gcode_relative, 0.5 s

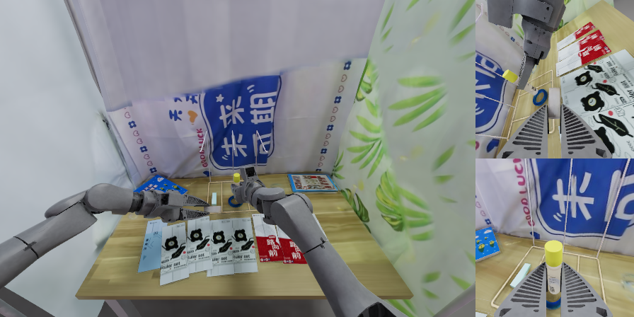R 683 27 105, 81 29 -50, 34 -94 0, 25. L 549 144 103, 43 -70 -58, -83 -5 -55, 23. Base. Camera 48 23 650, 84 0 -54, 0 -100 0

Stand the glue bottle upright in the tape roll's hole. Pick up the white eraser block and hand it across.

T1 G91 G1 X1.4 Y5.0 Z-12.9 A-0.1 B-0.1 C1.3 S14.3
T2 G91 G1 X-6.7 Y-1.1 Z-0.6 A0.7 B-1.0 C-2.2 S12.2
